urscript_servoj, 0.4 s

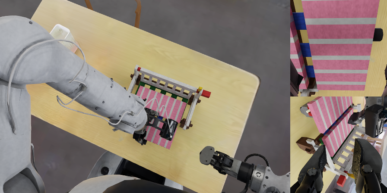R joints -23 1 3 -126 -125 -6 -45, 249 -148 226, 0 87 -50, 17 49 85, 35. L joints 147 75 -125 -120 -1 3 -21, 271 61 117, 2 -26 -97, -100 -2 -1, 114. Camera 204 42 920, 22 9 -97, 39 -92 0
servoj([-0.4059, 0.0118, 0.0515, -2.1925, -2.1751, -0.1050, -0.7804]) # right
rq_move(180) # right
servoj([2.5684, 1.3038, -2.1772, -2.0960, -0.0251, 0.0494, -0.3686]) # left
rq_move(13) # left

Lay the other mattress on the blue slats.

rq_move(179) # right
servoj([2.5333, 1.2851, -2.1798, -2.1201, -0.0322, 0.0364, -0.3772]) # left
rq_move(10) # left
